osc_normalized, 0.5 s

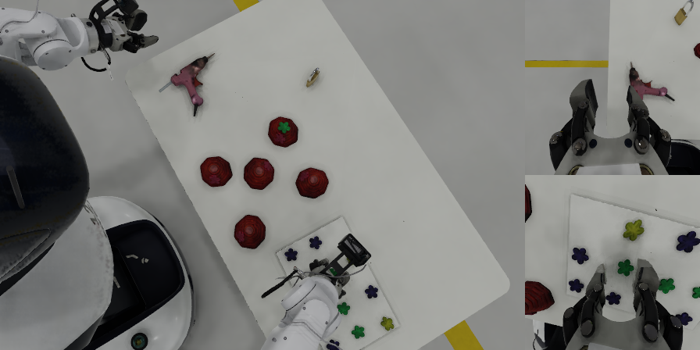R 439 -282 35, 41 8 -91, 19 -98 0, 45. L 356 434 152, 82 2 -58, 2 -100 0, 55. Camera 306 -177 1107, 10 17 -98, 86 -52 0

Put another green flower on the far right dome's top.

[-0.017, -0.066, -0.022, 0.000, 0.000, 0.000, 0.24, 0.000, 0.000, 0.000, 0.000, 0.000, 0.000, 0.09]
